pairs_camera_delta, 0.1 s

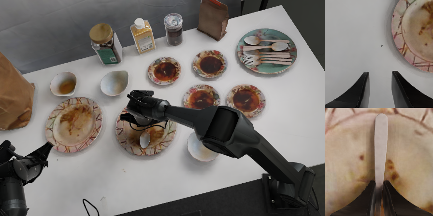R -60 55 892, 3 30 95, 100 3 -4, 8. L -373 169 716, -20 10 98, 60 -77 20, 22. Camera 838, -12 -42 -90

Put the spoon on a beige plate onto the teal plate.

R: position x=+1 y=-6 z=-10 rotation rx=+0.0 ry=+0.0 rz=+0.2 grip=-8 | L: position x=+0 y=+0 z=+0 grip=+1
